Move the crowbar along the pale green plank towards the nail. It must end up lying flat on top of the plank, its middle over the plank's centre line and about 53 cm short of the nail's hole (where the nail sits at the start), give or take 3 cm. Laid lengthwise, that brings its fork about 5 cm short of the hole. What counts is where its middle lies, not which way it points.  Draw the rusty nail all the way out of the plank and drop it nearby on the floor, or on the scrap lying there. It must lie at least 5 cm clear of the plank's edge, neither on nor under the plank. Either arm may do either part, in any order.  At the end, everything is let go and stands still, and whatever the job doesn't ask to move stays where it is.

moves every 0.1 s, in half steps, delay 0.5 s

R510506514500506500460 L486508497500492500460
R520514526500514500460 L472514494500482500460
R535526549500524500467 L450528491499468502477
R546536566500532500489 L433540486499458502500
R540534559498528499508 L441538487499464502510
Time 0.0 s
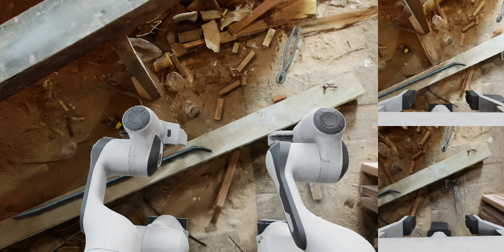C574 R562737295501600499600498497077e555652181 L448739299500600497600500494078e440652185

R543538564497530501500 L436544488501462503500
R547540570497532501500 L435546487501458504500
R538534560498528499500 L445542488501466504500
R543538564498530499500 L438546488501462504500
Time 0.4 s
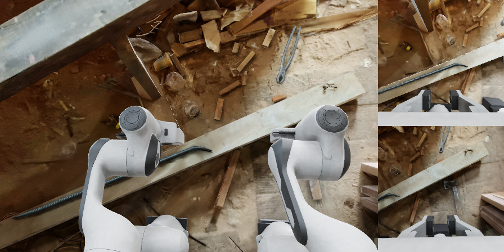C574 R565738298502600500600499490024e554651184 L444740298500600497600500503034e441652185

R545540569498534499500 L435548487500458506500
R538534559498528499500 L445542488500466506500
R543538564498530499500 L441546487501464504500
R546542568500532500500 L436548488501460504500
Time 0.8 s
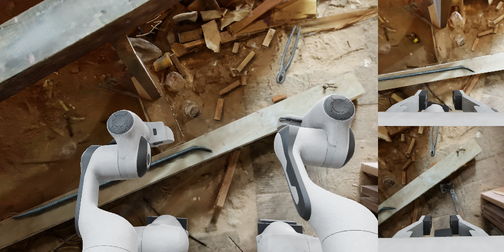C574 R571743306501600500597499476028e554647196 L435745296501600496597500523037e444652186

R538536559500526500500 L445542488501466504500
R543542562500528500500 L439548486498462506500
R546546568500532500500 L435552485498458506500
R536538558500528500500 L447544487500466506500
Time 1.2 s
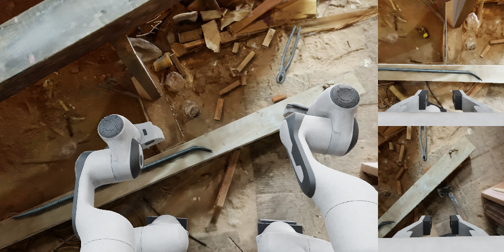C574 R577747314501600499593499462028e556646208 L427749295501600495592502540037e446651189

R541544564498530499500 L442550485501464504500
R544548567500534500500 L438552482501460504500
R536540558500528500500 L448546485499466504500
R541546562500530500500 L445550482498462506500
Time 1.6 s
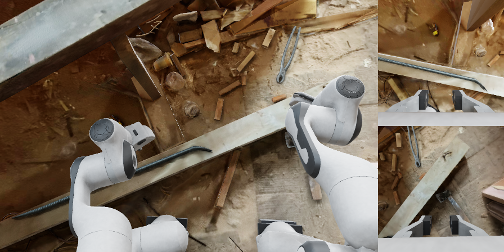C574 R583752322501600500587499450028e558646219 L419754293501600494582502557037e448650193

R544550567500534500500 L440554483498458506500
R536542558500528500500 L450548484498466506500
R539548563500530500500 L447554481499464504500
R542552566501534503500 L444558480499460504500
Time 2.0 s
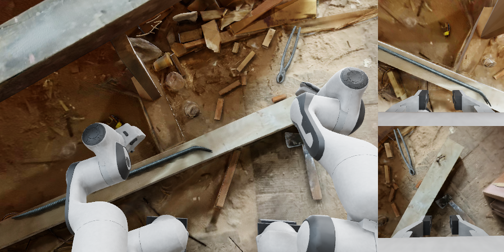C574 R588757330501600499579499438028e561647230 L412760291501600494570503571037e448648198

R535544557501528503500 L451550482499466504500
R540552561501530503500 L447556481498464506500
R542556566502534501500 L445560480498460506500
R533548557502530501500 L455552484498466506500
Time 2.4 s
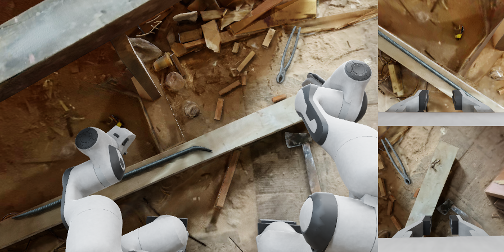C574 R594762337501600499569498428028e564651240 L404765289501600494556505583037e446647205

R536556560500530500500 L452558480497464503500
R539560563500534500500 L447562481497460503500
R533550555502528501500 L454552486499466504500
R536558560502530501500 L453560483497464503500
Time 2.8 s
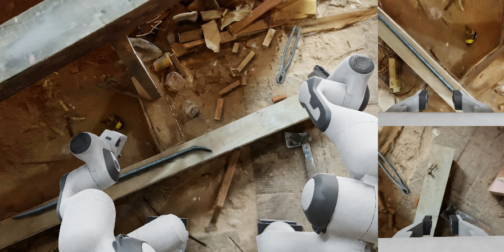C574 R600768344501600499558499419028e567655249 L397772287502600493539505592037e443646212

R537564562502534501500 L452566480496460505500
R532554554502530501500 L459556485496466505500
R535562555502530501500 L460564481497464503500
R535566557502532501500 L463570480499460504500
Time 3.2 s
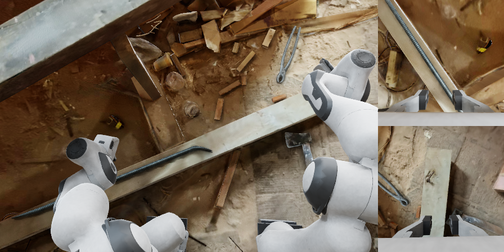C574 R605775351501600499546498411028e570660258 L391779284502600493521506598037e438646220

R530558551502528501500 L468562482499466504500
R529560549502528501500 L475562480499468504500
R525556543502526501500 L480558484499470504500
R524552540503524499500 L484554486499472504500
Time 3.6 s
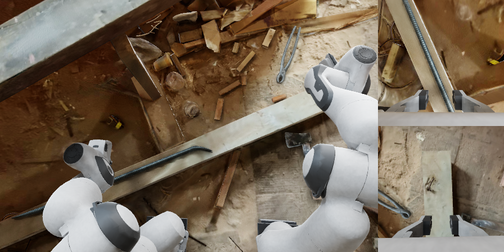C574 R610782358500600499533499406028e573667266 L386786281503600492502508600037e432647227

R521546535503522499500 L486548486499474502500
R517538530503518499500 L487540489499480502500
R512532526502514501500 L490534492499482502500
R511528523502512501500 L492528493501484503500
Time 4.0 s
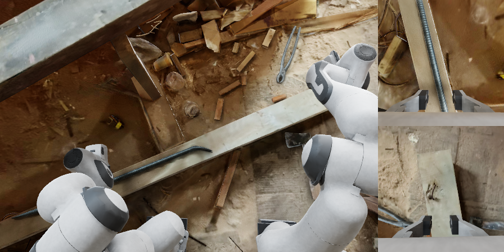C574 R614789364500600499520499402028e575674272 L382794278503600492486508599037e426649235

R510526520502512501500 L494526494501484503500
R508526518500512500500 L494526494502486501500
R509526516500512500500 L495526492502486501500
R510526514500512500500 L496524494501486503500
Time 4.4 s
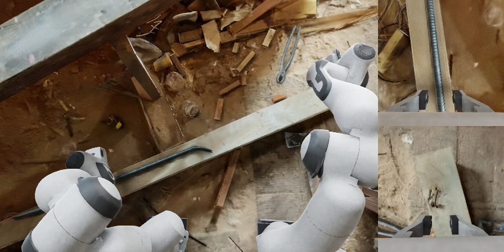C574 R616795367500600499512499401028e576680276 L382799276503600491475509596037e421651240

R507520511500508500500 L497520497501490503500
R503514510500506500500 L498516499501492503500
R502510507 L497512501
R502508507 L497508501
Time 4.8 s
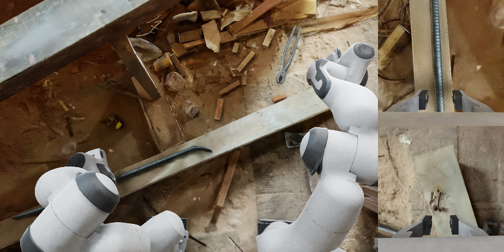C574 R617797369500600499508499400028e576683278 L381802275503600491469509595037e419652242

R501508504 L497508501
R501508504 L497508501
R501508504 L497508501
R499506502 L500506500
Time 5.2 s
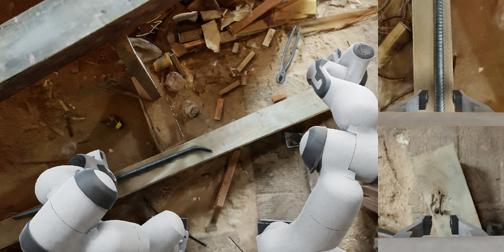C574 R618799370500600499505499400028e577685279 L381804274503600491466509594037e418653244

hold
hold
hold
hold
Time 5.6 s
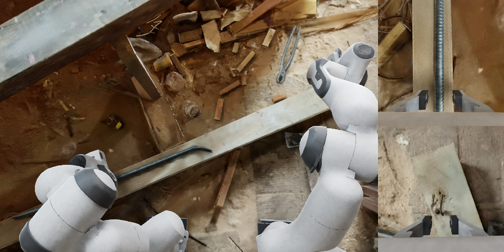C574 R619800370500600500504500400028e577685280 L381804274503600492465509593037e418654244

hold
hold
R499512496500498500500 L503514497502502501500
R499524491500494500500 L505530493504502501500
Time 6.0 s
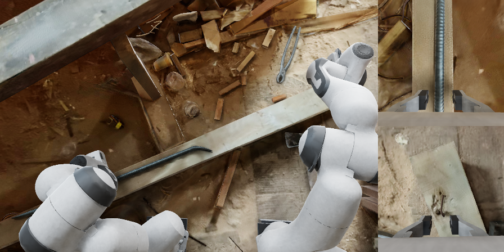C574 R618801371500600499503499400028e577686280 L381805274503600492464508593037e417654245

R499522491 L505530493
R499528491502492501500 L508538490504504499500
R500528494503490499500 L505538487504504499500
R499528496504488499500 L503536486504504499500
R499522496504490499500 L500526487
R499520497504492501500 L501522492
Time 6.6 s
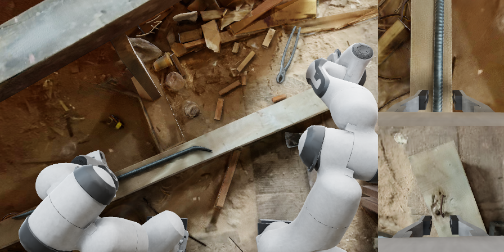C574 R618802370500600499503499400028e577686281 L380806274502600493463507593037e416655247

R499518497504492501500 L500518494
R498516499504492501500 L499520497503504499500
R500518500504492501500 L497522497504504499500
R500518500504492501500 L497522497504504499500
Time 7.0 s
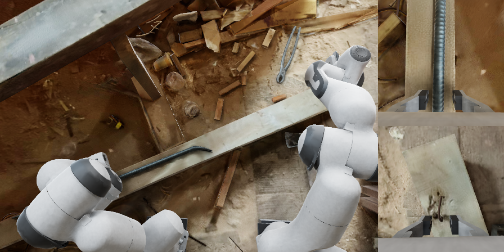C574 R618805370500600498505498400028e577688282 L381811273501600495463505593037e412659251

R499516502504492501500 L498520495503506499500
R499512502506494502500 L497514497
R499508504506494502500 L496508499
R499504504506494502500 L496504501
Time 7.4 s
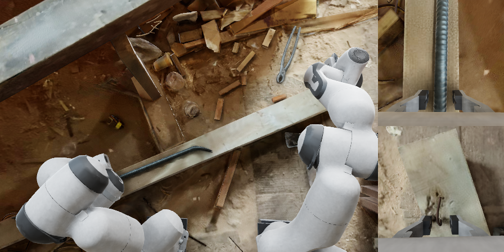C574 R618808369501600498506498400028e577689282 L382814273501600495462505593037e409661253

R499504504506494502500 L496502499
R499504504504494501500
R499504502504496501500
hold
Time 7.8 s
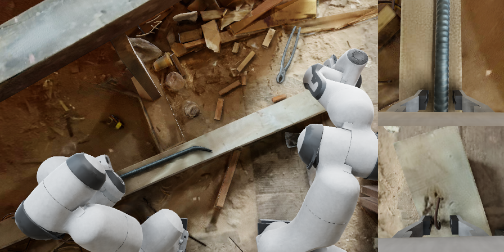C574 R618809369501600498507497400028e577690283 L382816272501600496463504593037e407663254

hold
hold
hold
R497498497
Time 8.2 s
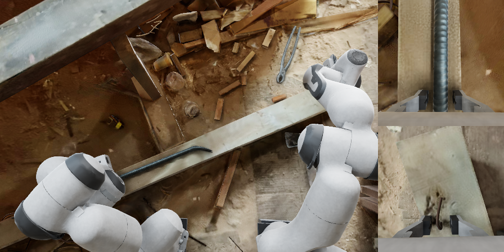C574 R618810369501600499508499400028e577690283 L382817272501600496464504593037e406663254

hold
hold
hold
R501496498
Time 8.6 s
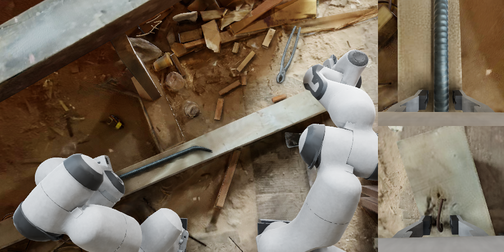C574 R618810369500600500509500400028e578691282 L381817272501600497465504594037e405663254

R501496498
R501496498
R501496498
R501496498
R501496498
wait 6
R500500500500500500491 L500500500500498500491
R500500500500500500491 L500500500500498500491
R500500500500500500488 L500500500500500500483
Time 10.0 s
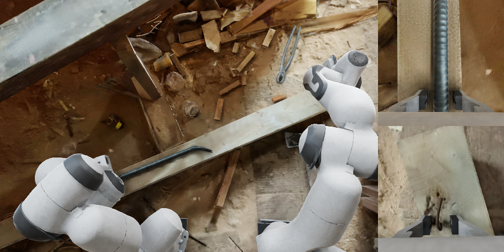C574 R618810369500600500509500400028e578690282 L382817272501600497465504594037e405663254

R500500500500500500489 L502500501500500500485
R500502500498500499493 L502500501500500500486
R500502500498500499495 L502500501500500500491
R500502500498500499495 L502500501500500500491
R500490500 L502492501500500500491
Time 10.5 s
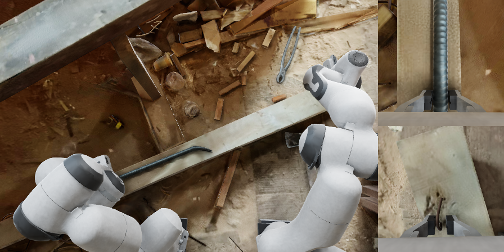C574 R618810369500600500509500400012e578690282 L381817272501600497465503594022e405663254

R500478500 L502484501
R500460500 L502470501
R500442500 L502454501
R500428500 L502442501
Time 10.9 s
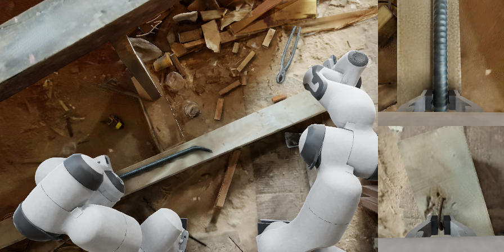C574 R618810369500600500509500400008e578690282 L381817272501600497465503594021e405663254

R500414500 L502428501
R499422502 L502428501
R495450496 L497428503
R495480492 L494430506505498504490
R495500492 L494432506507498505490
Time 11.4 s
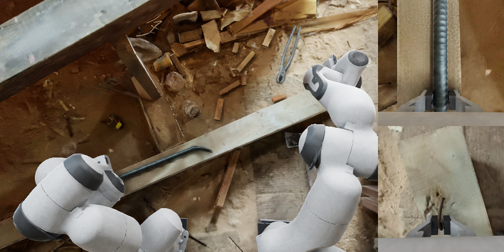C574 R618809369500600500509500400007e578689282 L381817272501600497465504593021e406663254

R496506494 L492434505507498505490
R497502497 L491434507507500505490
L488436510508500507490
L481438518509500510490
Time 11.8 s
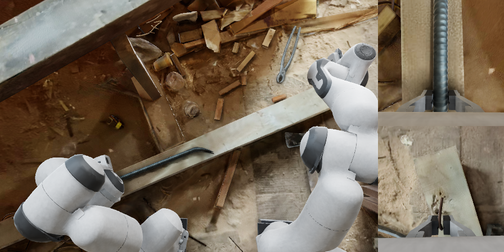C574 R619798370500600501509501400006e577684279 L383816271503600494465507594021e407662253

L471442528511500510490
L466448536513500511490
R503498503 L465456538511502510490
R503498503 L469468531509502510490
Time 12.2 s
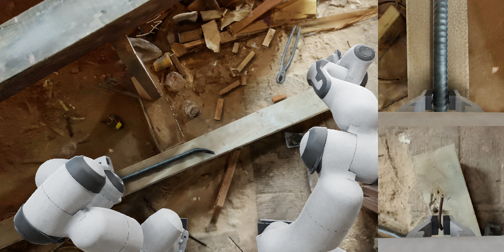C574 R618799369500600500509500400006e576683279 L385815269506600492465509593021e408661252

R501498503 L479482522506502506490
R501498503 L490494511
L497504503
L498508499
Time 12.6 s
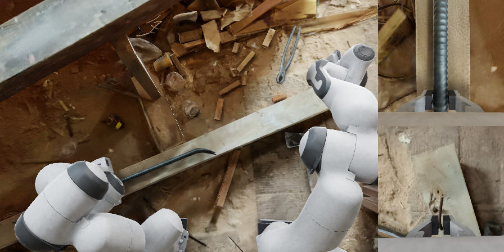C574 R618799369500600500509500400006e576683279 L385811269505600493464508593021e411658248

L498510499
L498508499
L497508501
L497508501
